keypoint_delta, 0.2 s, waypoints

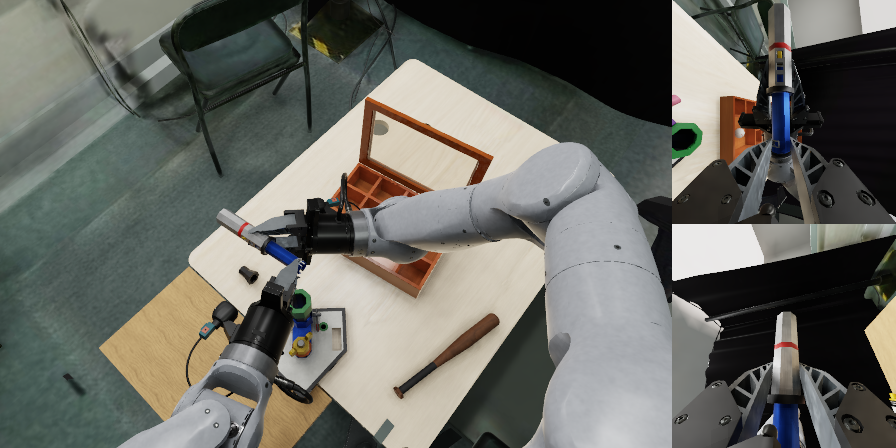R -127 658 329, -97 -17 -16, -14 97 -22, 26. L -57 654 272, 32 26 91, 14 -96 22, 20. Camera 902, 0 88 47, 100 0 0

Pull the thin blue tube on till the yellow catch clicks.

R500500500497525494504475506 L509500494501506498503494501
